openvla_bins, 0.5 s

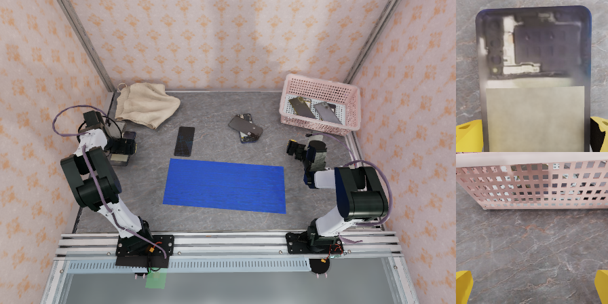R 324 -30 1049, 9 -53 85, 98 19 2, 93. L -438 -18 1025, 0 13 99, 100 7 0, 75. Camera 945, 2 -50 -86

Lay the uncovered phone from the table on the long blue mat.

128 128 128 128 128 128 255 182 154 125 126 128 126 154
